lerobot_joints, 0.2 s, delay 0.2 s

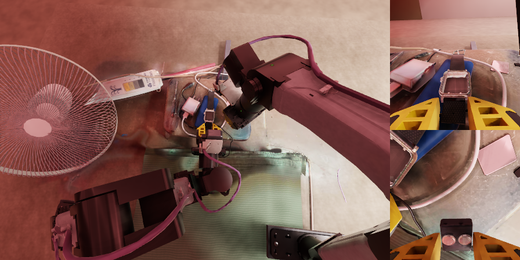R joints 32 116 89 -58 0 -10, 337 -95 54, 7 4 -100, 68 -73 2, 24. L joints -67 136 51 69 -71 -14, 306 -12 26, 99 8 -9, 7 -100 -2, 20. Camera 153 1 544, 26 5 -96, 11 -99 -3
{"right_j1.pos": 32.5, "right_j2.pos": 116.0, "right_j3.pos": 88.6, "right_j4.pos": -58.0, "right_j5.pos": 0.3, "right_j6.pos": -10.4, "right_grip.pos": 26, "left_j1.pos": -67.0, "left_j2.pos": 135.6, "left_j3.pos": 51.0, "left_j4.pos": 69.3, "left_j5.pos": -70.6, "left_j6.pos": -13.5, "left_grip.pos": 22}

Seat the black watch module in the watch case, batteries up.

{"right_j1.pos": 32.5, "right_j2.pos": 114.5, "right_j3.pos": 88.6, "right_j4.pos": -57.3, "right_j5.pos": 0.3, "right_j6.pos": -10.4, "right_grip.pos": 20, "left_j1.pos": -67.0, "left_j2.pos": 135.6, "left_j3.pos": 51.0, "left_j4.pos": 69.3, "left_j5.pos": -70.6, "left_j6.pos": -13.5, "left_grip.pos": 16}
